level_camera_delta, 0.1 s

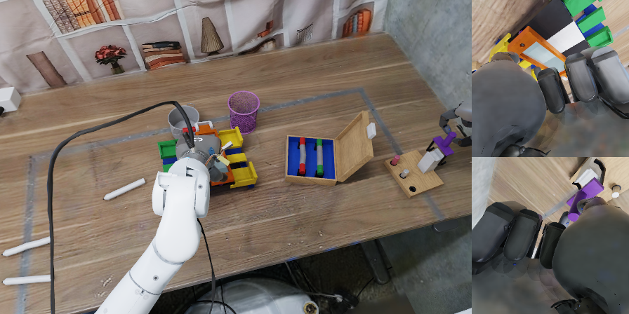R 526 717 535, -1 100 6, 30 6 -95, 12, tips -31 -159 224, -28 -178 225, -10 -145 131, 11 -149 125, 27 -153 115. L -39 727 456, 16 98 10, -30 -5 95, 32, tips -29 144 235, -28 184 235, -4 146 139, 19 148 135, 33 153 123. Camera 875, 0 83 55, 100 0 0

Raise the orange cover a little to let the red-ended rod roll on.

R500508501501499501488t500501500i500500500l500500500 L500500500500500500502t500501500i500500500r500500500
